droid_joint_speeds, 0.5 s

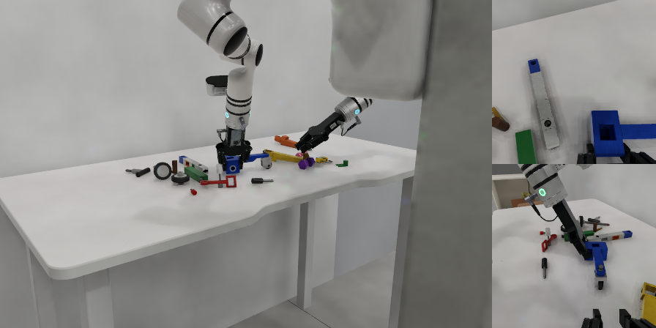R joints 2 108 -94 -65 90 62 261, 322 -124 58, 35 72 -60, 90 -44 0, 28. L joints -35 -111 132 77 -25 -53 -32, 393 66 26, 40 -24 -88, -45 -89 4, 36. Camera -465 763 318, 73 -63 -26, -65 -76 0

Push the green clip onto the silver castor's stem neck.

[-0.20, -0.20, 0.04, -0.18, 0.05, 0.15, 0.03, 0.57, 0.00, 0.00, 0.00, 0.00, 0.00, 0.00, 0.00, 1.00]
